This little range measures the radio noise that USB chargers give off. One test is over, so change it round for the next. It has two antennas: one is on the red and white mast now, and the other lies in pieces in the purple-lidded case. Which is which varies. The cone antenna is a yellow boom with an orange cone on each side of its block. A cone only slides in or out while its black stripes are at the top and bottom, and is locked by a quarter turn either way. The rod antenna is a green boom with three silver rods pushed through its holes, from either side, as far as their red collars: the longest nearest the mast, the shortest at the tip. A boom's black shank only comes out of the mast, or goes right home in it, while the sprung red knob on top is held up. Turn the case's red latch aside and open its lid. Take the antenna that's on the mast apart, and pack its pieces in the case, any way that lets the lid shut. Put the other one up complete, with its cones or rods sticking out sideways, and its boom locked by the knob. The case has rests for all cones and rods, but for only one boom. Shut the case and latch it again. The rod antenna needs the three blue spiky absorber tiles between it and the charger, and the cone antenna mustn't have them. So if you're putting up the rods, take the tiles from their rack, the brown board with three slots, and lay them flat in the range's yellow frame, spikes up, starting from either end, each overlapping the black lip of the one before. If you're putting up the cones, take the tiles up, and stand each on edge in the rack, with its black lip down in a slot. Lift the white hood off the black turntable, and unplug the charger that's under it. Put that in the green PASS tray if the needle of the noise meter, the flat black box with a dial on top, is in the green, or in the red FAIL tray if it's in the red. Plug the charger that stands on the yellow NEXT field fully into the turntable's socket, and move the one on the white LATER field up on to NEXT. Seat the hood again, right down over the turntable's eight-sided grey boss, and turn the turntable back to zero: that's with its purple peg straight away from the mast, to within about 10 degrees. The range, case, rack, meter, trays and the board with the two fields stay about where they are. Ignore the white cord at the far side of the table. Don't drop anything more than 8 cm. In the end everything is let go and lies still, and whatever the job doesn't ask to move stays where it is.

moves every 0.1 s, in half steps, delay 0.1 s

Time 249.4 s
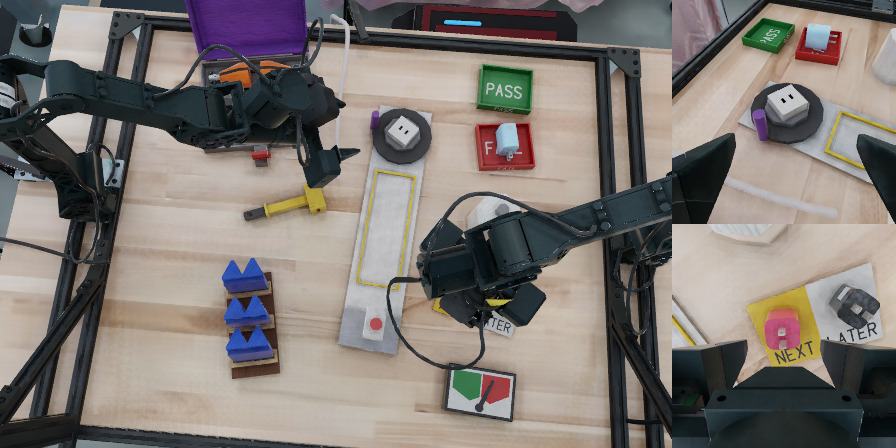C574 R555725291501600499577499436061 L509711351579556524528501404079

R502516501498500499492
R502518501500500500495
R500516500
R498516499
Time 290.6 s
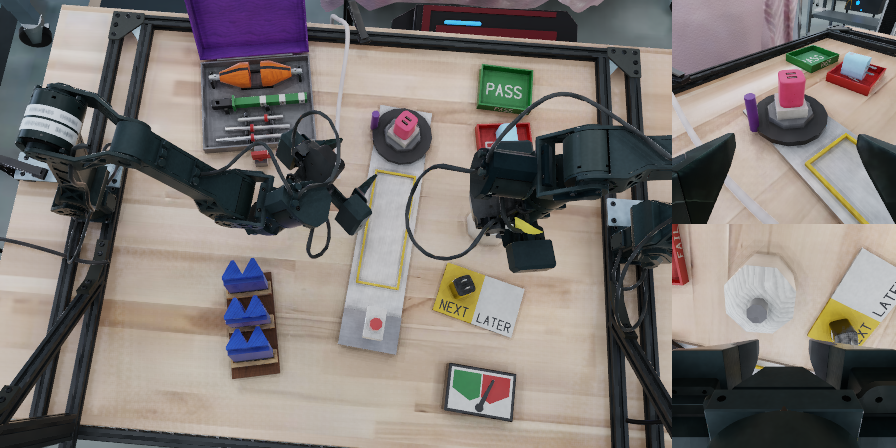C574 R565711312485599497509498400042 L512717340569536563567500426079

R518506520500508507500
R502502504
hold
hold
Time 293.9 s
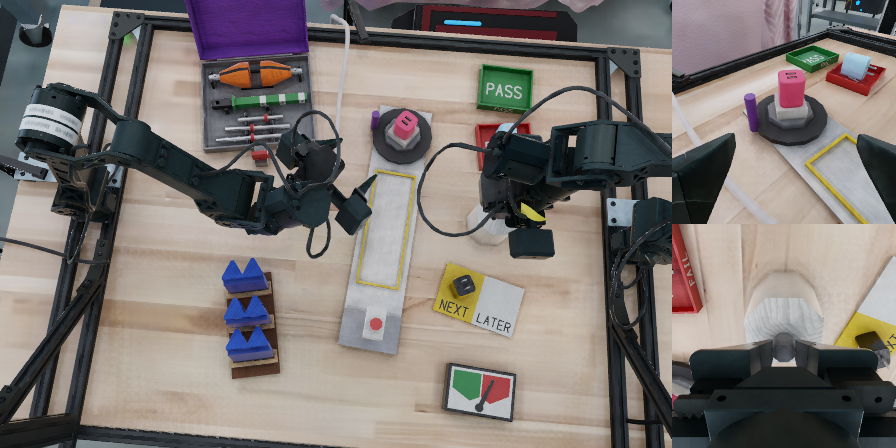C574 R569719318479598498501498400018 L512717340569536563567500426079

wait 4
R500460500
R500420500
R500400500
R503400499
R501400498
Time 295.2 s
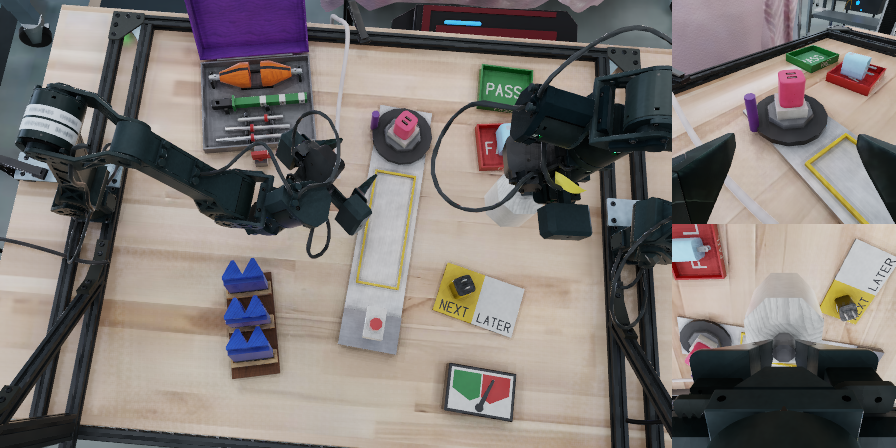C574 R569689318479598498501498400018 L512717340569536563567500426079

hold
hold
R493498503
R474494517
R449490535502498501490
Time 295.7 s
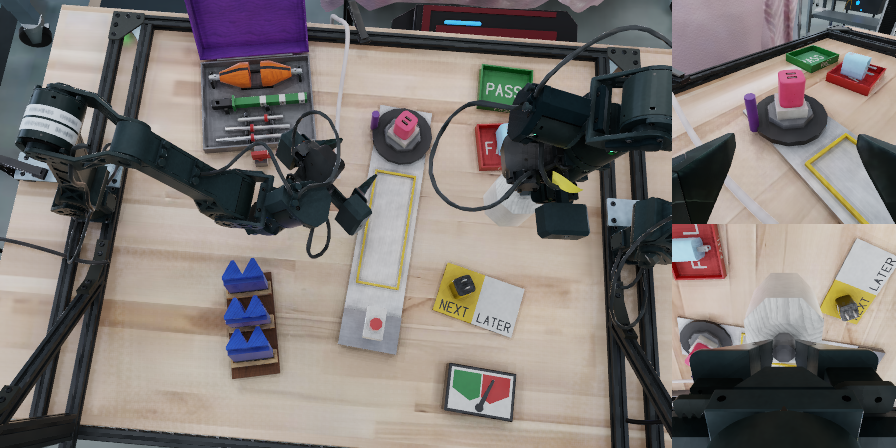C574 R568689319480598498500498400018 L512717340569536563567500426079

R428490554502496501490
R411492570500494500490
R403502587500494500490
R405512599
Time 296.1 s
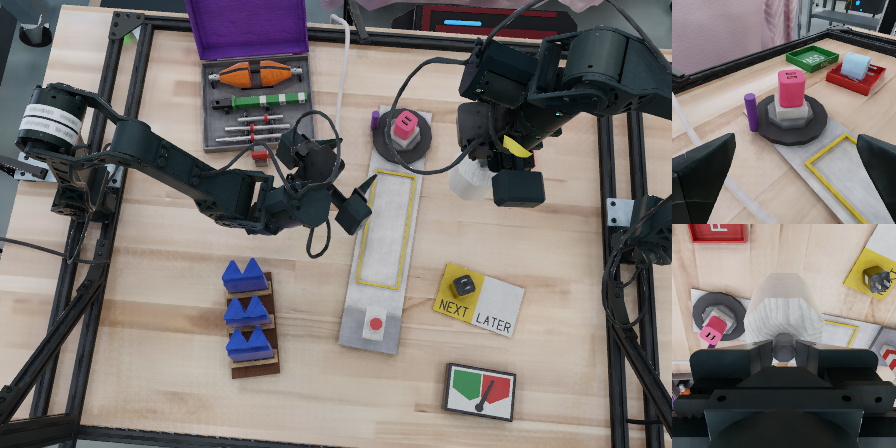C574 R555687328480598498503499400018 L512717340569536563567500426079

R415524605502496501490
R428530604501494503490
R443534594
R460530574
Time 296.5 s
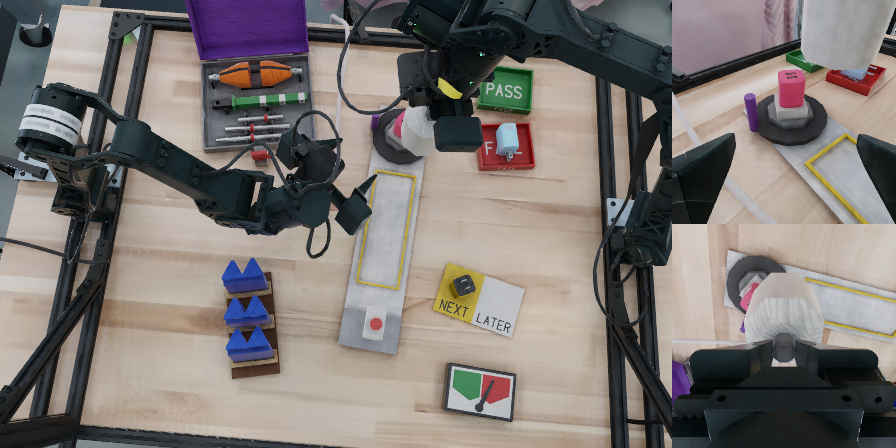C574 R537693351480598497506498400018 L512717340569536563567500426079

R478520545
R491508518
R497500505
hold
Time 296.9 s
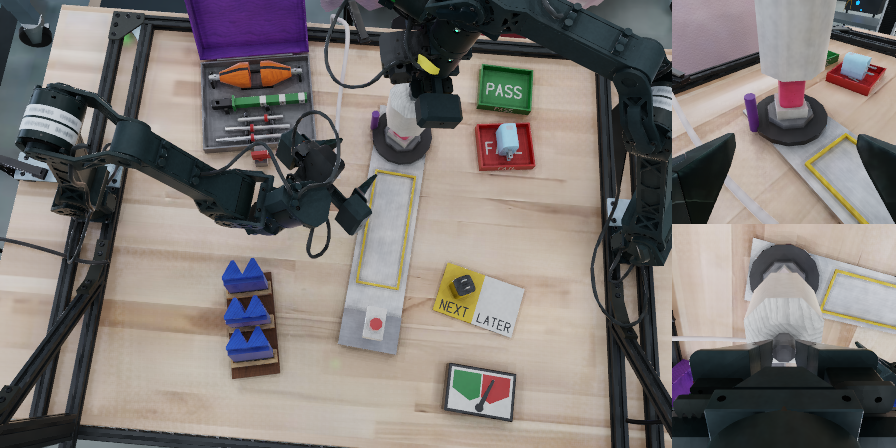C574 R533697359479598497506498400018 L512717340569536563567500426079

hold
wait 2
R501512498500498500490
R500524500
R500528500
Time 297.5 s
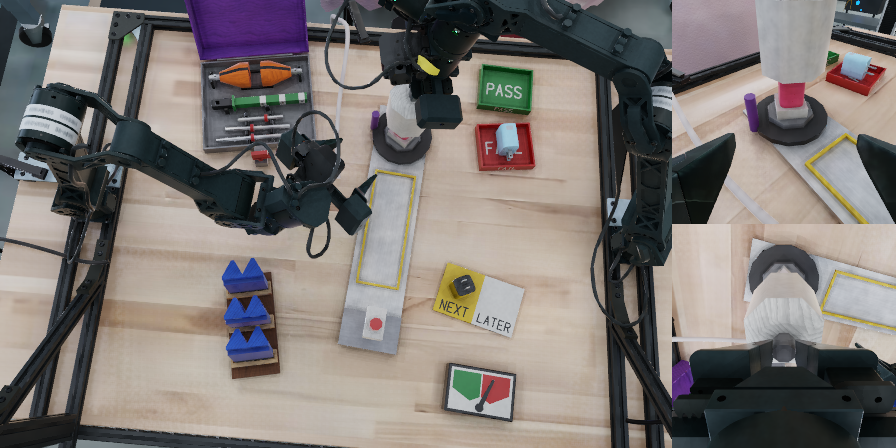C574 R533698359479598497507498400018 L512717340569536563567500426079

R500524500
R500520500
R500518500
R500514500
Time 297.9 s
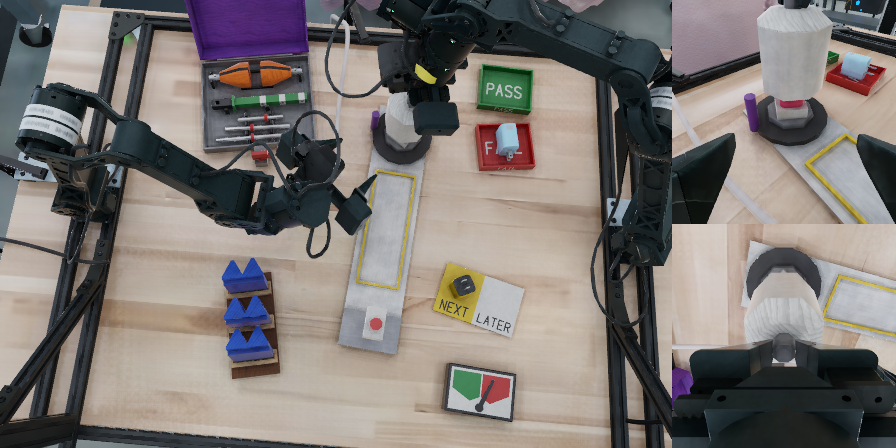C574 R533704359480598497507498400018 L512717340569536563567500426079

R500514500
R500514500
R500512500
R500510500
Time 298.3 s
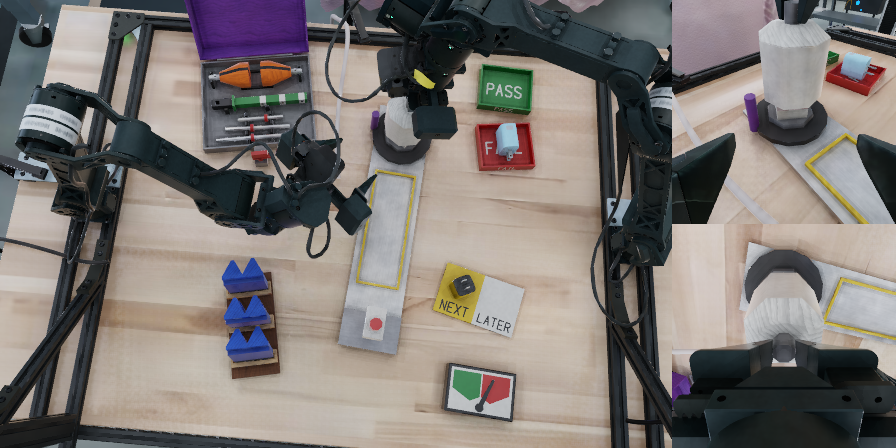C574 R533706359480598497507498400018 L512717340569536563567500426079

R500510500
R500510500
R500508500
R500510500
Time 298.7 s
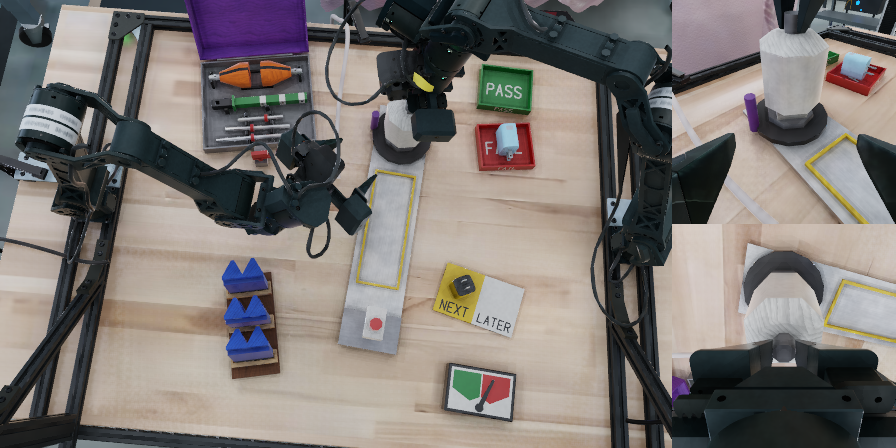C574 R533709359480598497507498400018 L512717340569536563567500426079

R500508500
R500510500
R500508500
R500508500
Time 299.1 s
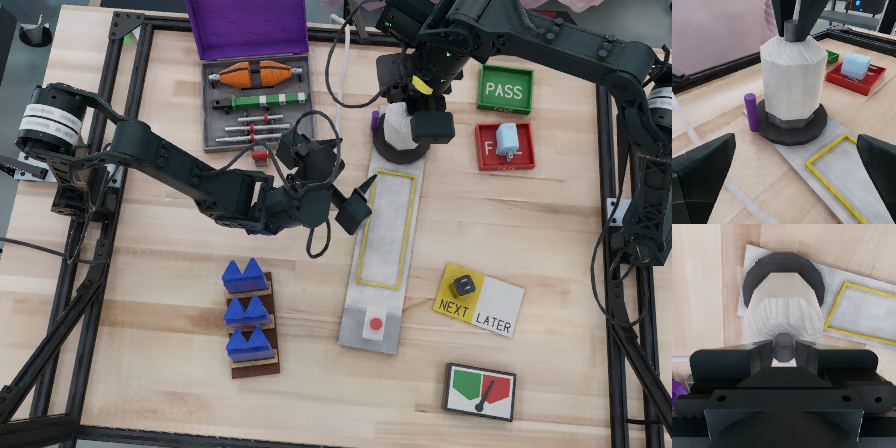C574 R533711359480598497507498400018 L512717340569536563567500426079

R500508500
R500508500
R500508500
hold
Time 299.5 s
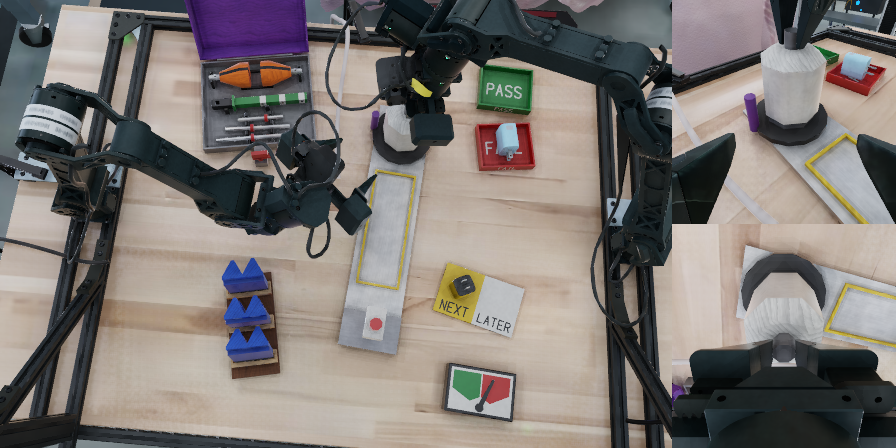C574 R533713359480598497507498400018 L512717340569536563567500426079

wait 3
R500502500
R501506503499500502490
R501508503
R500506500
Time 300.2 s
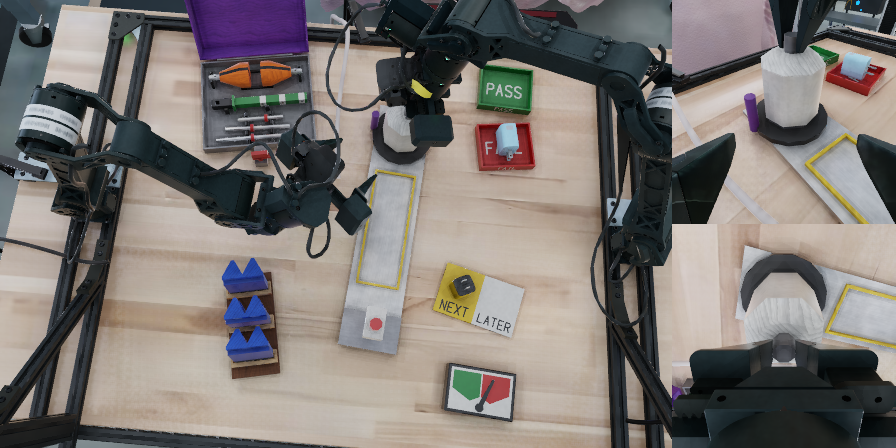C574 R533713359479598496507498400018 L512717340569536563567500426079

R499504497
R500504500
R500504500
R500504500
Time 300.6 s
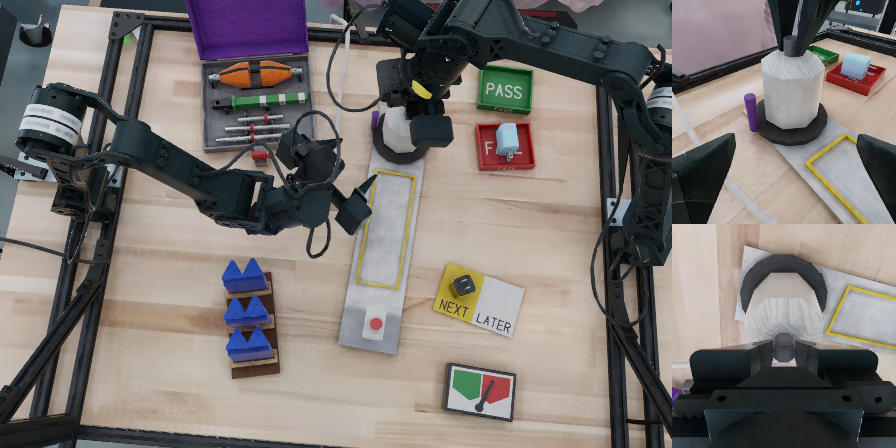C574 R533714359479598496508498400018 L512717340569536563567500426079

R500506500
R500506500
R500506500
R500504500
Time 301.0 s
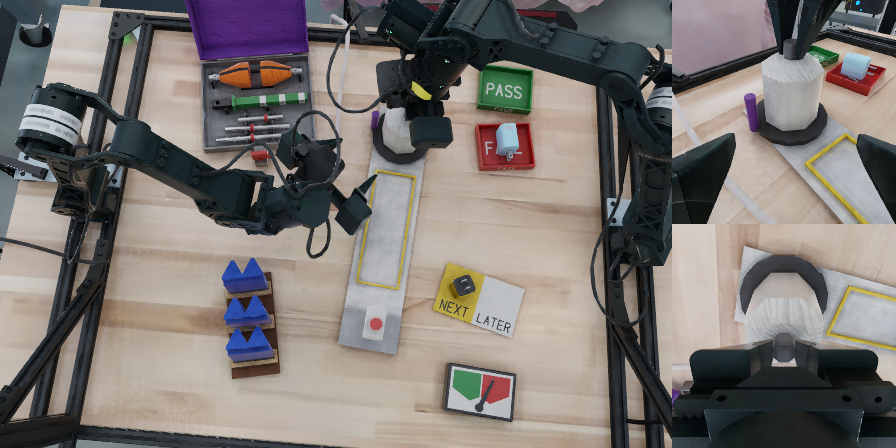C574 R533715359479598496508498400018 L512717340569536563567500426079

R500504500
R500500500
R500500500
hold
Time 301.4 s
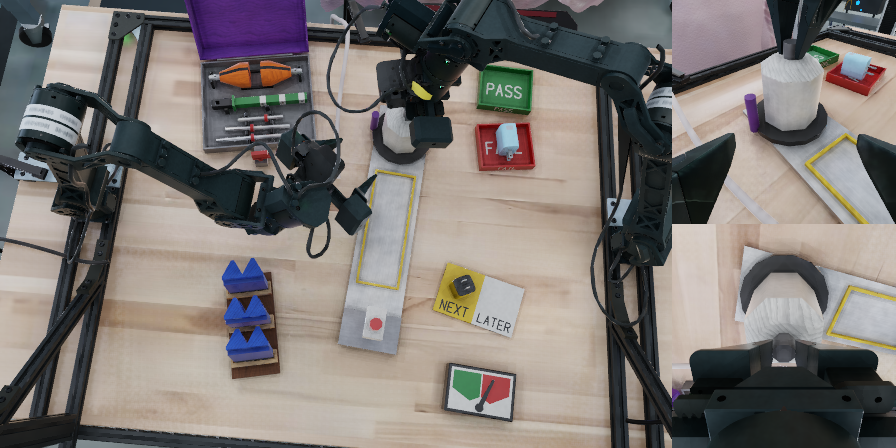C574 R533715360478598496507498400018 L512717340569536563567500426079

hold
hold
R500500500500516500490
R500500500500532500490
R500502500499542502490
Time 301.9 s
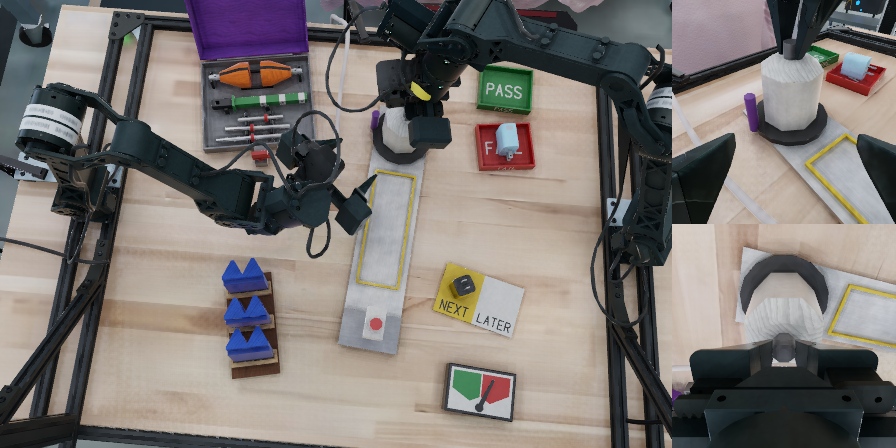C574 R533715360478598498501498400018 L512717340569536563567500426079

R502502501499542502490
R502502501497540501490
R499502502498540499490
R499502502500542500490
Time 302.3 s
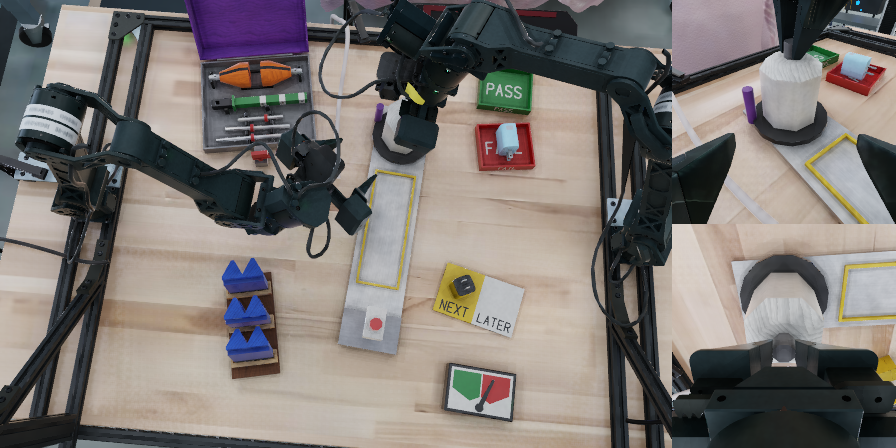C574 R534715360478597504473498404018 L512717340569536563567500426079

R500500500500542500490
R500500500499540502490
R500502500497540501490
R501502503498542499490
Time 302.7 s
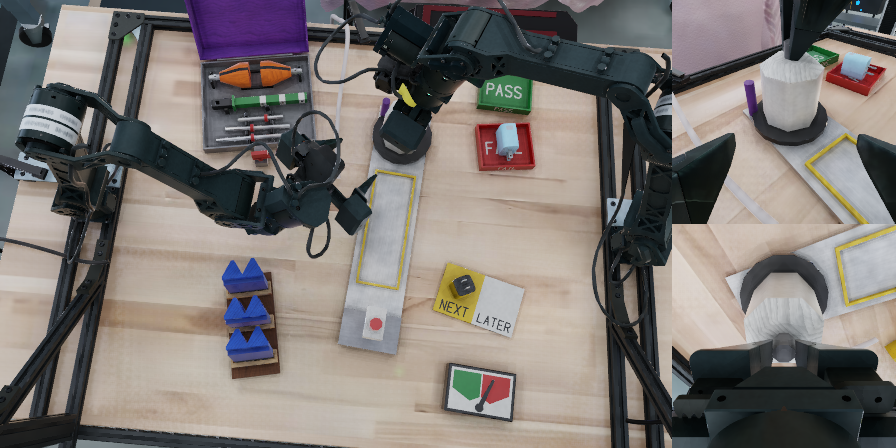C574 R534715359480597509450498414018 L512717340569536563567500426079

R499502502500542500490
R502502501500542500490
R500500500499540502490
R499502502499540502490
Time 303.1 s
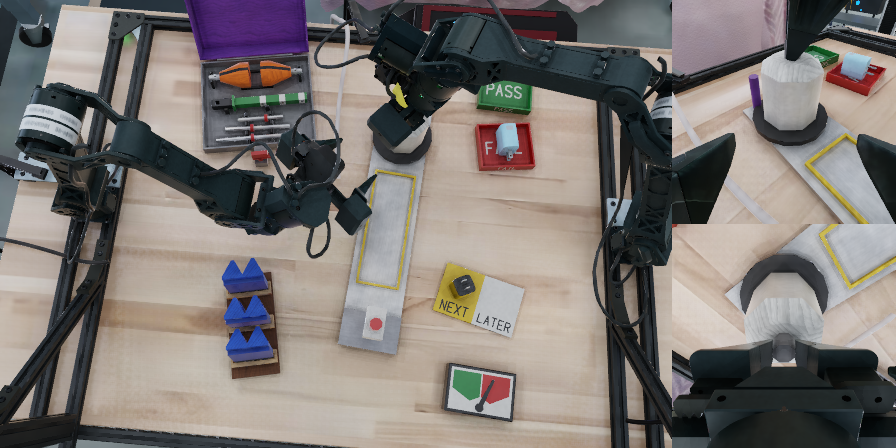C574 R535715359483597515427498431018 L512717340569536563567500426079

R500502500498540499490
R500502500498542499490
R501500503500542500490
R502500501500542500490
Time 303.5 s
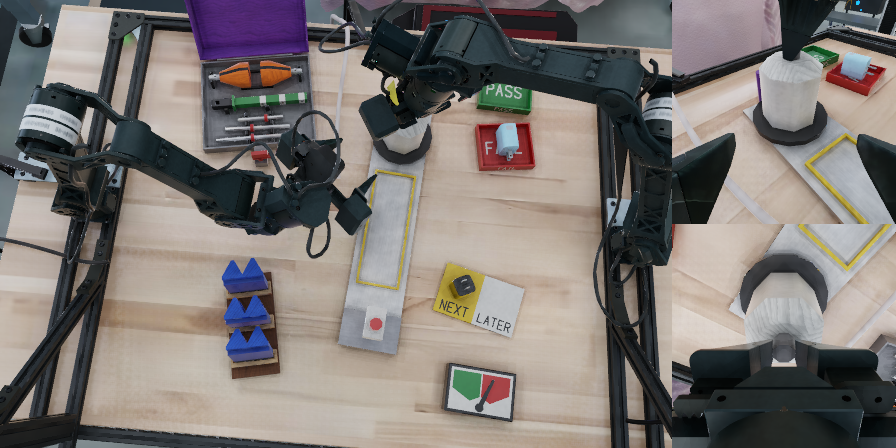C574 R535715359488598519409497458018 L512717340569536563567500426079

R502500501499540502490
R500502500500524500490
R499502502500508500490
hold
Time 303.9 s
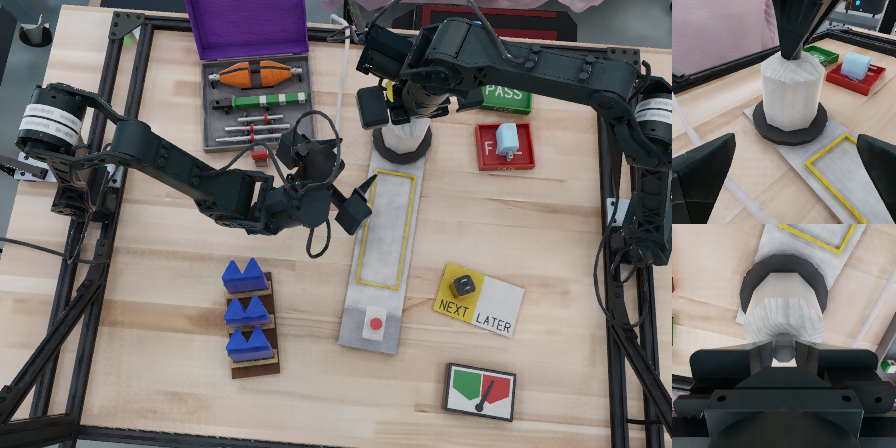C574 R536715358492597521402497479018 L512717340569536563567500426079

hold
hold
hold
R500502500500500500525
R500500500500500500525
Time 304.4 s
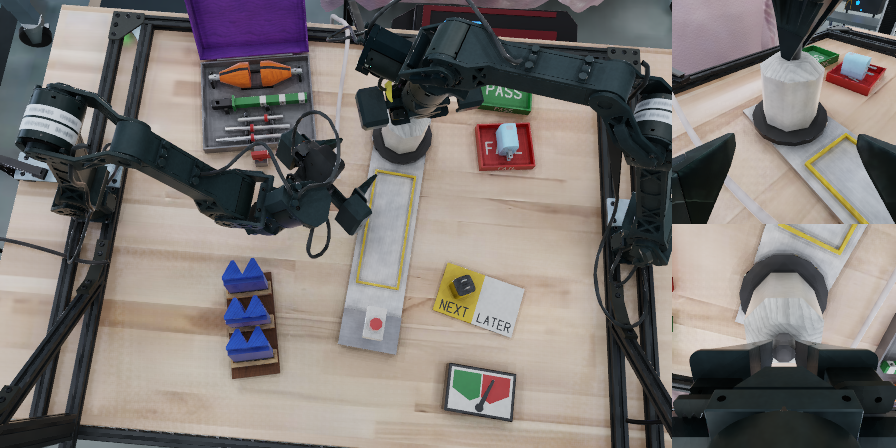C574 R536715358492597521402497478020 L512717340569536563567500426079

R500500500500500500519
hold
hold
hold
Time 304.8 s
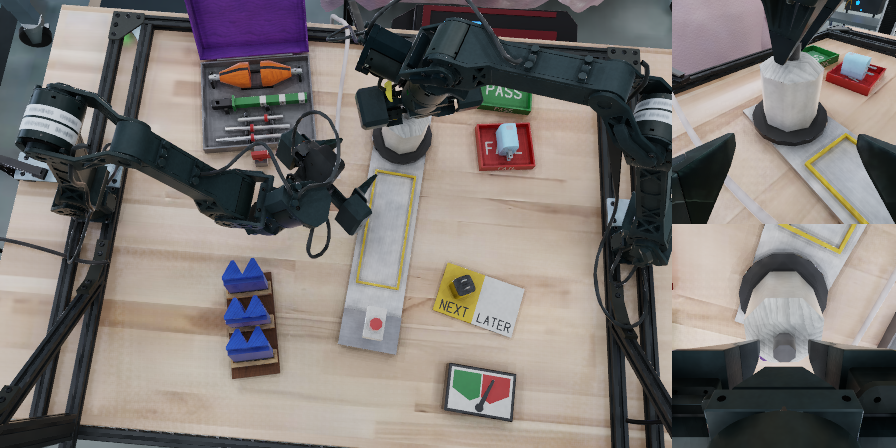C574 R536715358492597521402497478041 L512717340569536563567500426079

hold
R503470495
R503442490
R504426489
R504424489
R501454494
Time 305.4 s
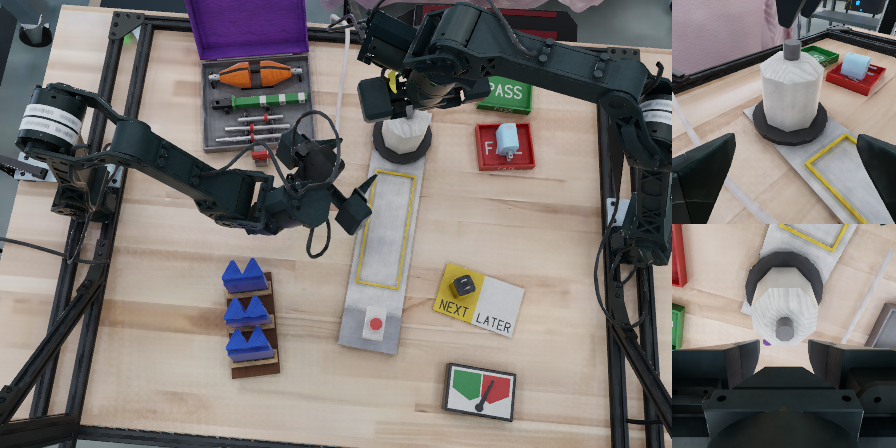C574 R536704357492597521402497478041 L512717340569536563567500426079

R499484497
hold
hold
hold
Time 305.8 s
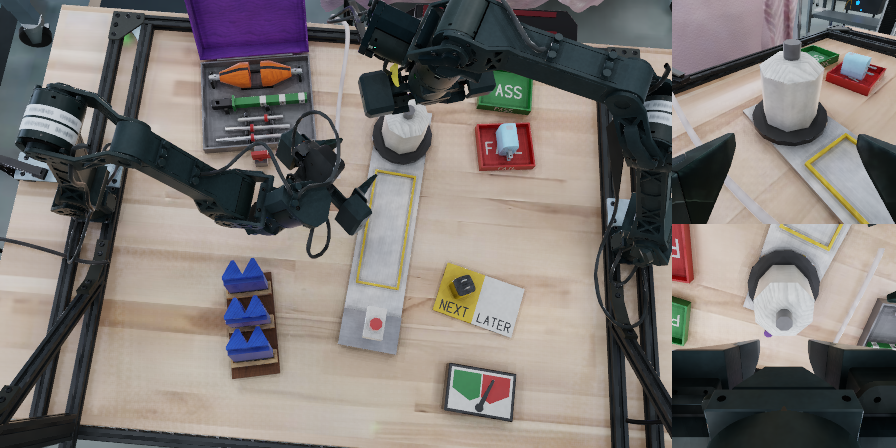C574 R536701356492597521403497478041 L512717340569536563567500426079

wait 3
L501494494
L502486473499506502500
L504472444498512503500
L499460420496518502500
L492446404496522502500
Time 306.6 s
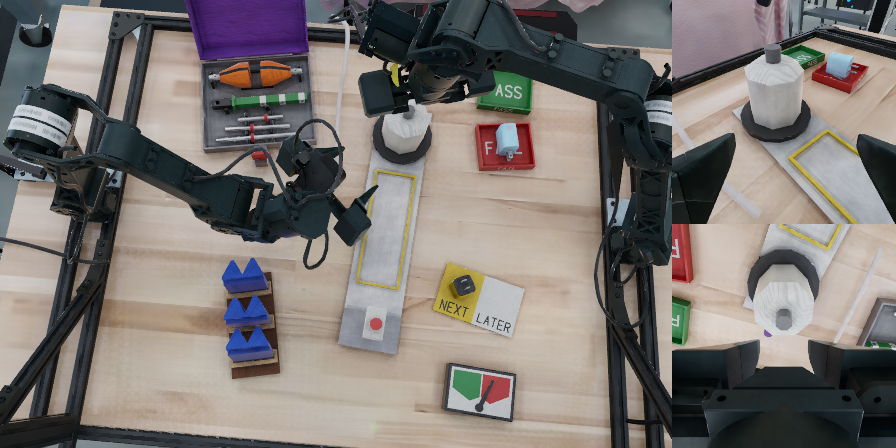C574 R536701356492597521402497478041 L512715335571538560564501423079

L481440395497524505500
L470434391496526507500
L459434394496526507500
L452436406497524505500
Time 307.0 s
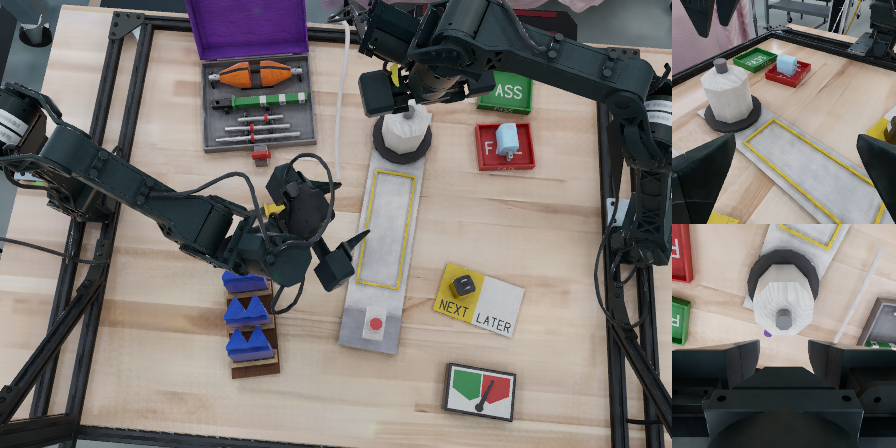C574 R536701356492597521402497478041 L508701312579542545549501413079

L448440420497522505500
L450448435497520505500
L458462454500516504500
L474478473501510503500
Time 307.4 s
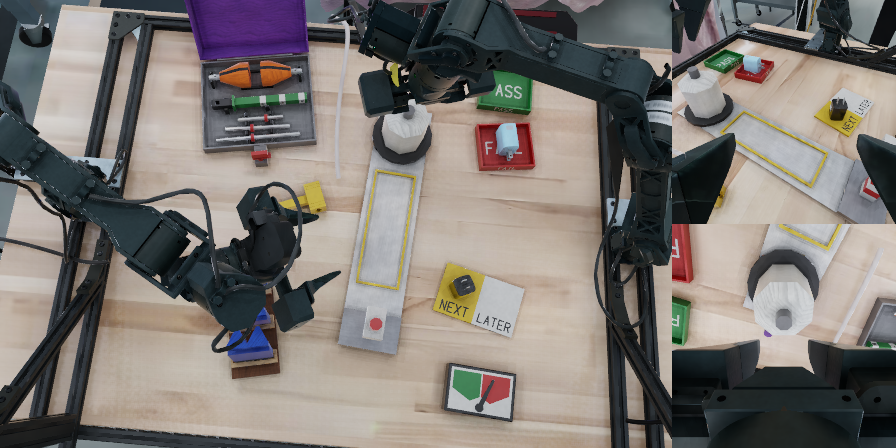C574 R536701356492597521402497478041 L498690297583545532536500407079

L490490489
hold
hold
hold
